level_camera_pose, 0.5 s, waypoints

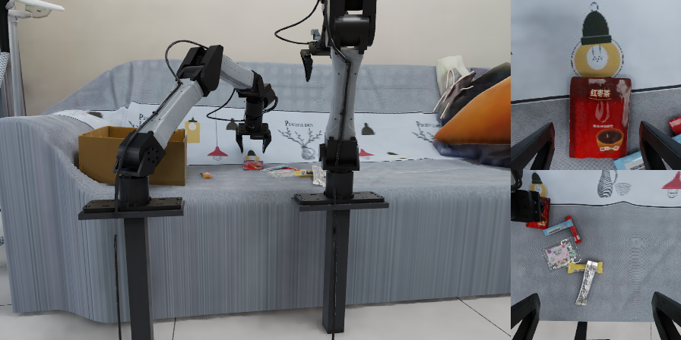R 202 -80 1101, -5 89 46, 99 -2 16, 98. L -9 158 1269, -4 89 45, 100 1 6, 72. Camera 226, 0 18 98, 100 0 0
R550480525495589546599498516098 L498540567496589545600501506072

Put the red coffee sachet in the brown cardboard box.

L497540567494589545600502508073
